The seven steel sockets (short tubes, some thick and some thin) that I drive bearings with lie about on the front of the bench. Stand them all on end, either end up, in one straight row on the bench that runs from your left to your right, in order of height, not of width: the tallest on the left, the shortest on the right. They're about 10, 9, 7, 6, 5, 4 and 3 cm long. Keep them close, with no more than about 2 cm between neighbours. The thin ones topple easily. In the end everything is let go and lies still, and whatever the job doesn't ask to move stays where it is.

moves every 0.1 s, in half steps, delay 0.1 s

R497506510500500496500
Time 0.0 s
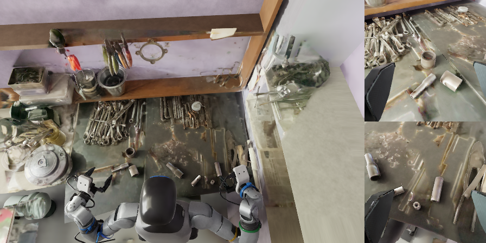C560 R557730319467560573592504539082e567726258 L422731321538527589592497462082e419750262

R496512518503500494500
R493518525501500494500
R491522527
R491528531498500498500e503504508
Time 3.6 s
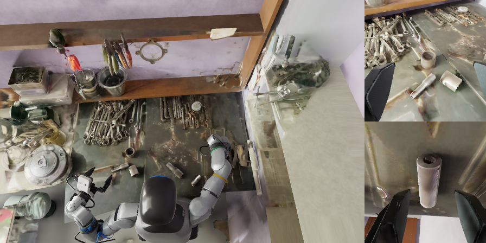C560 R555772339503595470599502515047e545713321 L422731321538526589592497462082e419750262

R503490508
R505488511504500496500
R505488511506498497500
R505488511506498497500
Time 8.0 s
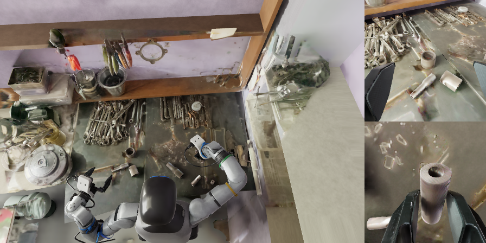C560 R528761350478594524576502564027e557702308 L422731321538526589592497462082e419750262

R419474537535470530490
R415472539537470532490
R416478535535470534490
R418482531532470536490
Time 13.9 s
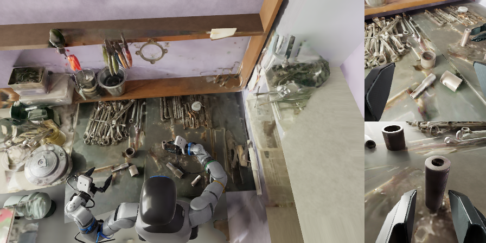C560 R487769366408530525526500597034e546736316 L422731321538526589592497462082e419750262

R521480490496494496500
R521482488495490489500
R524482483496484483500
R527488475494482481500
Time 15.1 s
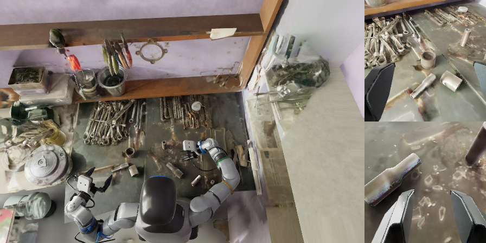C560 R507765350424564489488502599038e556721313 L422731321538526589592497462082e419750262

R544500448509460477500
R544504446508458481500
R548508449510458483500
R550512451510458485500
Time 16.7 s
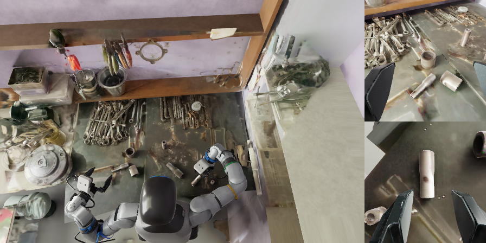C560 R529770328461582459429502571040e561716307 L422731321538526589592497462082e419750262

R508506497500498500500
R511508495
R511510495500498500500
R506508497
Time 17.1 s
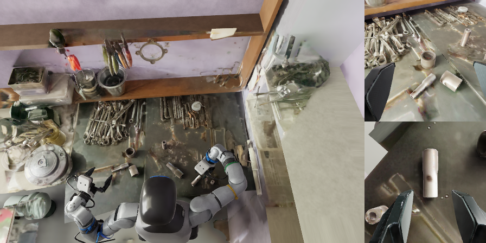C560 R530771327462582458428501569040e561717307 L422731321538526589592497462082e419750262

R504504500e496492504
Re495492506
hold
hold
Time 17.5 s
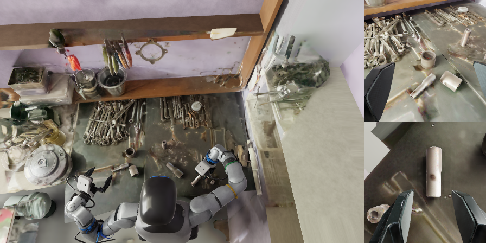C560 R531771327463583458427502568040e561716307 L422731321538526589592497462082e419750262

hold
hold
hold
hold
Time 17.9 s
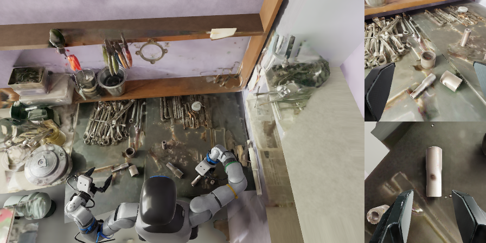C560 R531771327462582458428501569040e561716307 L422731321538526589592497462082e419750262

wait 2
R498510498
R494518497500498500500
R492524495
R492526495
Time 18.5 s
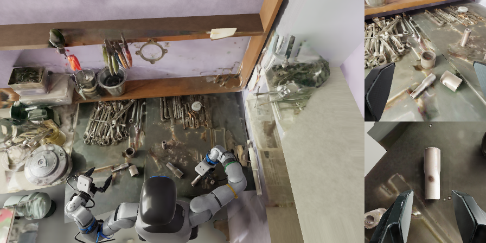C560 R530773327461582458428501569040e561717308 L422731321538526589592497462082e419750262

R495524493500496496492
R497524494500498496492
R499520494
R499516494
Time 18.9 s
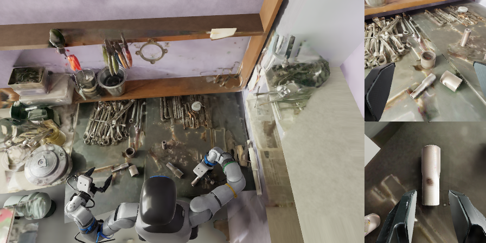C560 R529777326462582458428501569033e560718309 L422731321538526589592497462082e419750262

R500508496500498500474
R500504496500498500474
R500502496500498500488
R500502498500498498490
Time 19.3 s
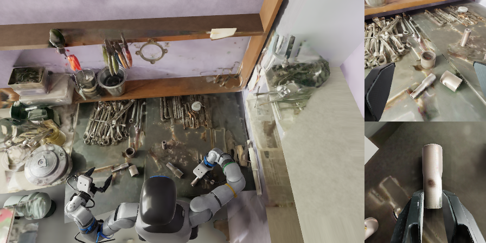C560 R528778326461582458427501569018e560719309 L422731321538526589592497462082e419750262

R500502498500498498490
R502502498498498498490
R500490500502498496490
R502480500505496492490
R498472504513488487490
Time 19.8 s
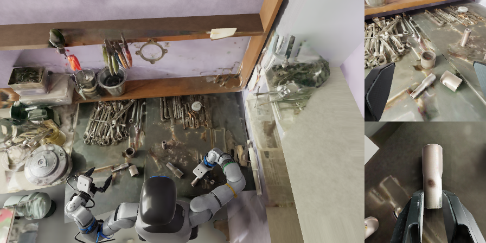C560 R529777326463583459427501568018e560718308 L422731321538526589592497462082e419750262

R495468508520480484490
R493468513526476481490
R490470517528474479490
R487470523530472481490
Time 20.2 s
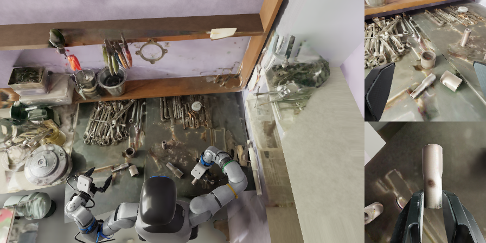C560 R528772327476591466420502560018e561713308 L422731321538526589592497462082e419750262

R487472525530472481490
R487472529532470483490
R485474529532470483490
R481476530534470486490
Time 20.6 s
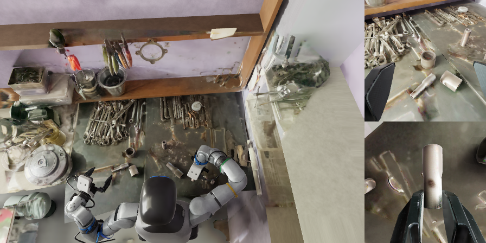C560 R526768331491598480411501545018e559709308 L422731321538526589592497462082e419750262

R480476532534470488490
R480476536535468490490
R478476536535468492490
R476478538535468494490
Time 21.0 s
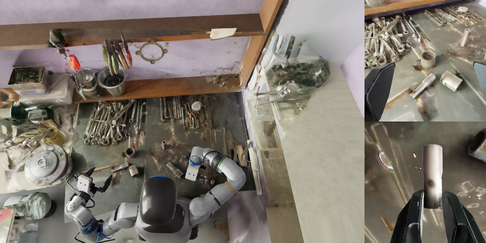C560 R523764336501600498404502528018e557706310 L422731321538526589592497462082e419750262

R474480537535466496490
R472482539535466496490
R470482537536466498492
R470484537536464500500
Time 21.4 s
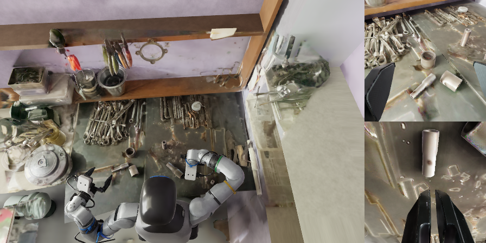C560 R519762341503598517400502509005e556706311 L422731321538526589592497462082e419750262

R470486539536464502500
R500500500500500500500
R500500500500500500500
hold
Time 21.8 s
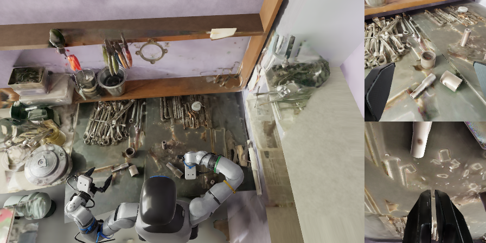C560 R516761345500596529400501496004e556706312 L422731321538526589592497462082e419750262

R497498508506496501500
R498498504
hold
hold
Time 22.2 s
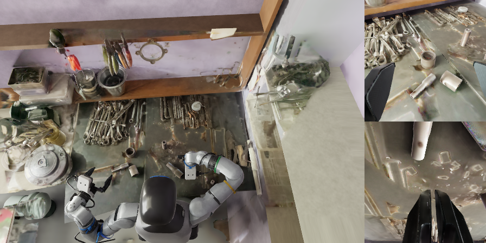C560 R516761345500596529400501496004e556706311 L422731321538526589592497462082e419750262

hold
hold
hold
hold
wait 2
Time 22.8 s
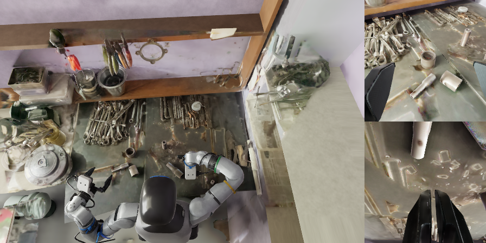C560 R516761345499595530400501496004e556706311 L422731321538526589592497462082e419750262

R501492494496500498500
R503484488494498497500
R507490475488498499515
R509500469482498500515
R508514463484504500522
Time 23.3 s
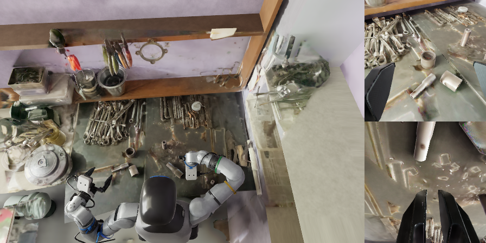C560 R517760343500596526400501494015e556705311 L422731321538526589592497462082e419750262

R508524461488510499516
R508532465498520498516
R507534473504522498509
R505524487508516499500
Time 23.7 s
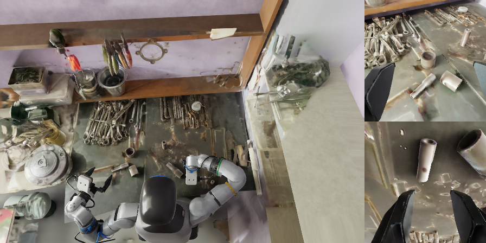C560 R518763337501598521400501501040e558706309 L422731321538526589592497462082e419750262

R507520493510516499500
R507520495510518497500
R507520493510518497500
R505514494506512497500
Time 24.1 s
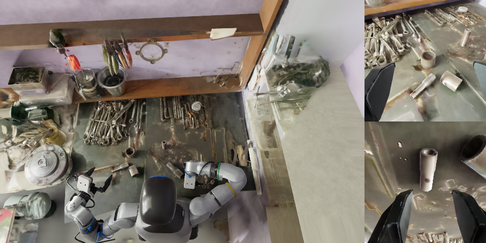C560 R518767335504596527401501511042e559708309 L422731321538526589592497462082e419750262

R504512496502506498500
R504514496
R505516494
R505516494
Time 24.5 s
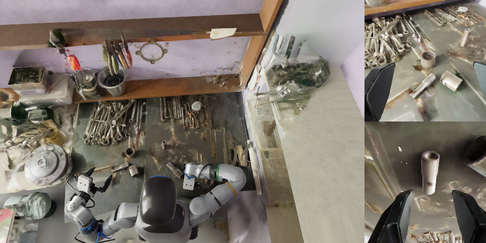C560 R519769335506595529401501515042e559710309 L422731321538526589592497462082e419750262

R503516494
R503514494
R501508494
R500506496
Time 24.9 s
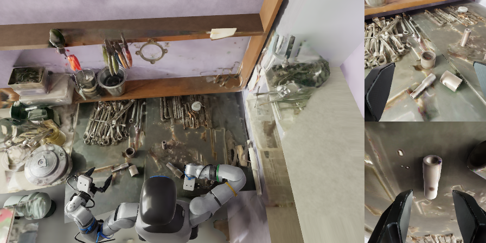C560 R520770335506595529401501515042e559711310 L422731321538526589592497462082e419750262

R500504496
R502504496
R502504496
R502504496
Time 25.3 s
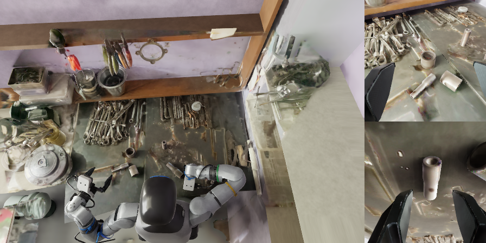C560 R519771334506595529401501515042e559711310 L422731321538526589592497462082e419750262

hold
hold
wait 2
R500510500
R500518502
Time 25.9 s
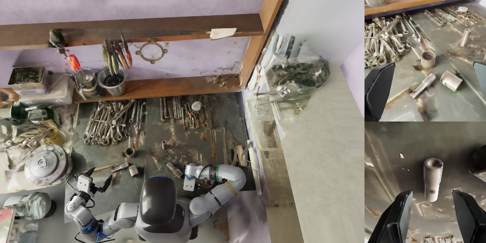C560 R520771334506596529401502515042e559711310 L422731321538526589592497462082e419750262

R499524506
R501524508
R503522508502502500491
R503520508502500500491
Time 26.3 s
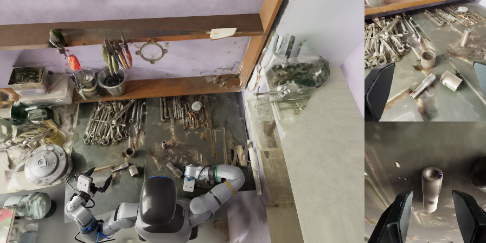C560 R519775334506596528401502515040e558713311 L422731321538526589592497462082e419750262

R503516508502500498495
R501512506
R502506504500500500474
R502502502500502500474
